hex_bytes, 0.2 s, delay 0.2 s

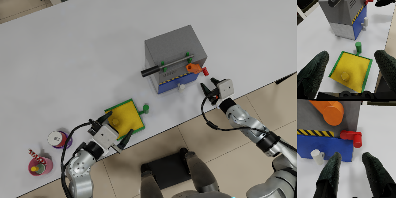R 218 751 292, -43 33 84, 89 0 45, 34. L -90 666 125, 48 45 75, 75 23 -62, 74. Camera 869, 0 96 29, 100 0 0

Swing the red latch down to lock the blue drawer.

80B8078777F180881389784A8047DC7E6925757000
